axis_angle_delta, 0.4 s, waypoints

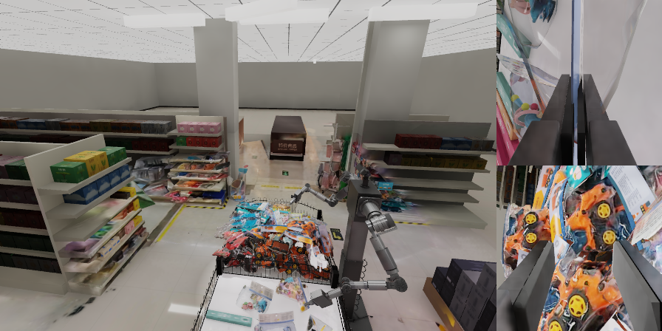R 562 -388 340, 59 72 -37, 2 -46 -89, 29. L 460 650 131, 80 0 -60, -57 -29 -77, 1. Camera 668 1935 1596, 14 -93 -34, -99 -15 0

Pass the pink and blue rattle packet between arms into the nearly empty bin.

right position: -4.5 -13.1 -10.4; rotation: -0.95 -0.08 0.30 10.8; gripper: 2.8
left position: 0.0 0.0 0.0; rotation: 0.73 0.48 -0.49 0.1; gripper: 0.0
